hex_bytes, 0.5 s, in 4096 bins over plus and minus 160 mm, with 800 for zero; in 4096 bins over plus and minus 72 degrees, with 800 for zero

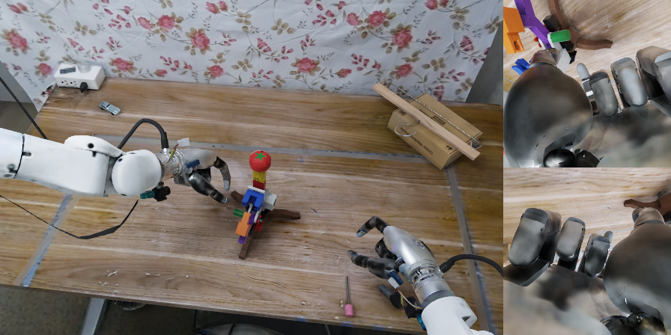R 222 759 364, -68 58 45, -52 4 -85, 38, tips 29 -134 247, 29 -183 246, 29 -143 144, 51 -138 138, 63 -148 117. L -58 736 477, 42 87 -25, 0 28 96, 32, tips -44 149 230, -42 190 229, -14 157 133, 6 159 130, 23 168 117. Camera 891, 0 80 60, 100 0 0

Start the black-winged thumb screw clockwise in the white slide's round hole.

BD783D5E48F28B490693F800800800800800800800800800800800800800800800800800800800800800A3A800800800800800800800800800800800800800800800
